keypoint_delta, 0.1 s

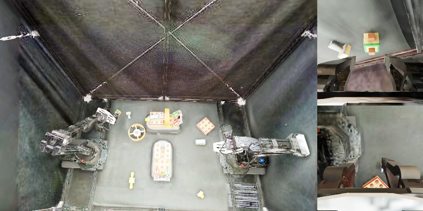R 359 1029 209, 0 100 0, -100 0 3, 45. L -313 1165 518, 34 77 54, -83 -2 56, 52. Camera 1228, 0 90 44, 100 0 0

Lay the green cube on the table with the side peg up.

R500500500504500500495500501 L498507501490500502501499502
